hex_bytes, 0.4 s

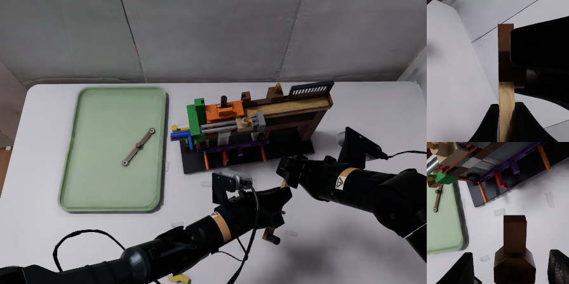R 149 597 206, -41 81 43, 83 52 -19, 50. L 130 618 175, 85 17 49, 40 -83 -40, 10. Camera 864, 0 91 41, 100 0 0

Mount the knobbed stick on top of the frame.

7FF7FF6328008008007C8803804800800800800FFF
